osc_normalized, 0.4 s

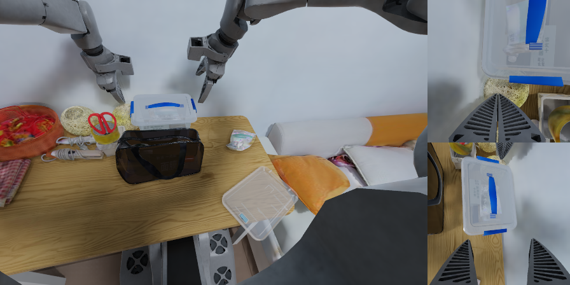R 507 -122 264, 40 19 -90, 91 -4 40, 119. L 585 200 148, 25 -8 -97, -97 -9 -24, 0. Base. Head -15 49. Camera -115 9 633, 64 -24 -73, -21 -97 14

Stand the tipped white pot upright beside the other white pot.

[0.000, 0.000, 0.000, 0.000, 0.000, 0.000, -1.00, 0.009, -0.068, -0.005, -0.009, -0.004, -0.006, 1.00, 0.000, 0.000, 0.000, 0.000, 0.000]
